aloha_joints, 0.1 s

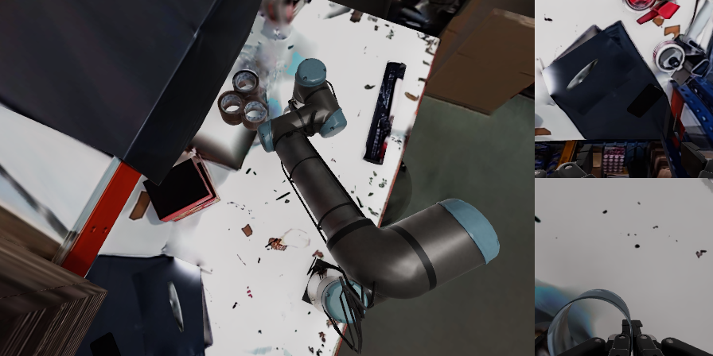R joints -133 -106 -99 -65 90 -94, 325 -667 154, 0 0 -100, -78 62 0, 5. L joints 71 -126 111 -103 -81 -16, 379 235 428, 47 0 -88, 1 100 1, 87. Camera 259 -230 1079, 9 -22 -97, -92 -39 0
[1.246, -2.191, 1.943, -1.792, -1.417, -0.276, 0.99, -2.318, -1.842, -1.737, -1.133, 1.568, -1.647, 0.05]

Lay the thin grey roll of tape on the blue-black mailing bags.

[1.246, -2.191, 1.943, -1.792, -1.417, -0.276, 1.00, -2.259, -1.801, -1.791, -1.120, 1.568, -1.642, 0.00]
